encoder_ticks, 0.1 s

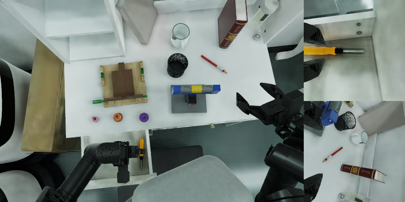R joints 19 -7 -27 -154 19 70 60, 377 -334 220, 79 22 -58, 27 -96 1, 92. L joints 0 34 -38 -93 -98 -53 -35, 181 109 -161, -4 -29 -96, 10 95 -29, 29. Camera 201 41 1003, 20 -2 -98, -10 -99 0
2264,1971,1737,300,2259,2841,2730,92,2049,2431,1614,995,932,1447,1645,29

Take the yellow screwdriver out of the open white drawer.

2264,1971,1737,300,2259,2841,2730,92,2047,2427,1609,1004,924,1451,1652,29
